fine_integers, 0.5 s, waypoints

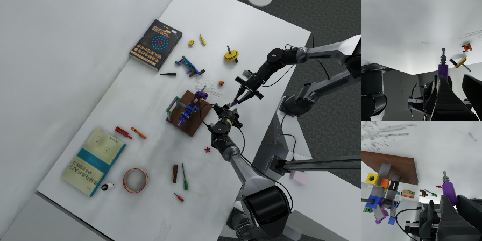R 247 -154 97, 20 74 -64, -98 9 -20, 16. L 258 -99 103, -1 -79 -61, 98 -14 16, 29. Camera 321 237 876, 13 -22 -97, -87 -49 0
24708,-15421,9739,-16390,16460,5481,1647,25766,-9919,10256,18282,14563,-7282,2920

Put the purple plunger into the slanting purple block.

27746,-11488,15823,-21464,14040,226,220,28944,1321,14672,16793,15400,-6528,2896
